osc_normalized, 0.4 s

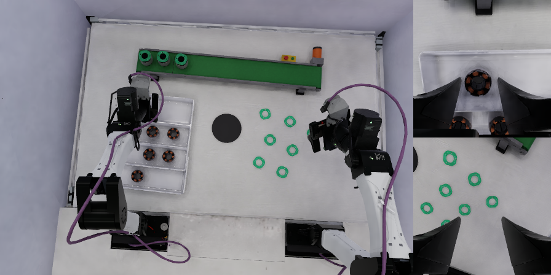R 336 -273 151, 54 26 -80, 43 -90 0, 73. L 415 312 37, 63 -5 -77, -8 -100 0, 66. Camera 159 77 1064, 15 1 -99, 5 -100 0

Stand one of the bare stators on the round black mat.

[-0.273, 0.148, -0.179, 0.018, 0.001, 0.356, -0.55, -0.002, 0.000, -0.002, 0.000, 0.000, 0.000, -0.41]
